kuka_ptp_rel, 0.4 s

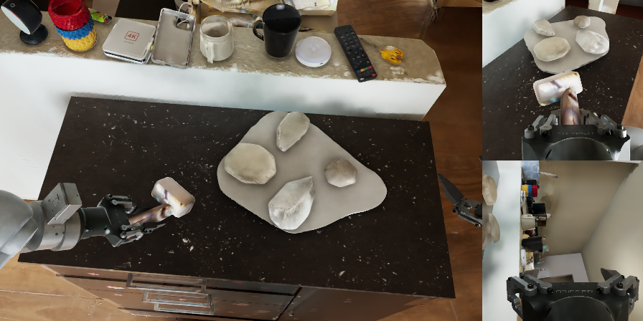R joints -141 30 77 113 -36 37 41, 379 -351 232, 77 60 24, -16 -18 97, 101. L joints 108 -12 -63 -127 -49 36 43, 357 179 85, 29 -64 -71, -91 -41 0, 31. Camera 81 24 862, 45 -1 -89, -3 -100 0

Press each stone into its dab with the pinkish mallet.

R: GRIP(101.8)
L: PTP_REL {A1 0.34, A2 1.32, A3 1.08, A4 -3.36, A5 9.20, A6 -9.65, A7 -2.27}
L: GRIP(0.0)
